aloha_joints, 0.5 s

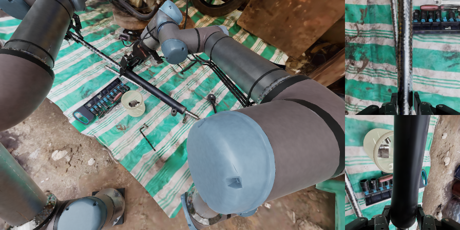R joints 99 -73 91 -112 -49 -31, 558 137 258, -4 65 -75, -65 55 52, 44. L joints 91 -56 60 -104 -96 -46, 771 379 258, 17 -9 -98, -72 67 -19, 29. Camera 82 11 766, 41 -11 -91, -11 -99 7
[1.586, -0.975, 1.048, -1.808, -1.675, -0.802, 0.33, 1.721, -1.266, 1.595, -1.963, -0.859, -0.542, 0.50]

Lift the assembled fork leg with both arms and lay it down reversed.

[1.590, -0.987, 1.014, -1.771, -1.677, -0.799, 0.57, 1.722, -1.269, 1.592, -1.967, -0.858, -0.539, 0.05]
